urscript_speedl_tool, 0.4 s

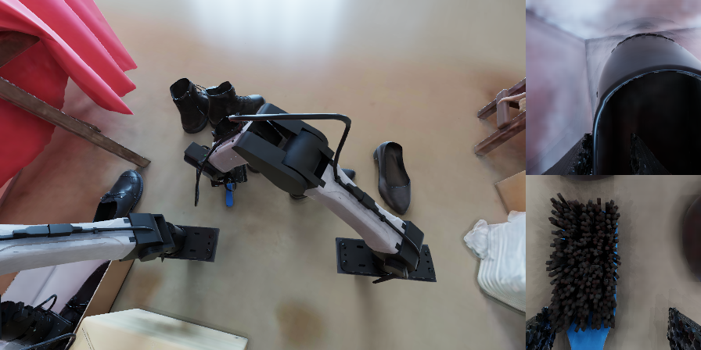R -140 689 346, 1 93 37, 99 -6 12, 71. L -516 647 -116, 1 94 -33, -93 13 34, 25. Camera 719, -4 89 45, 100 4 0

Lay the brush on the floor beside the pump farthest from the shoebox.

speedl(in_tool([-0.003, -0.006, 0.031, 0.01, 0.00, 0.00]), a=5) # right
rq_move(59) # right
speedl(in_tool([0.001, -0.004, -0.117, -0.01, 0.01, 0.00]), a=5) # left
rq_move(185) # left
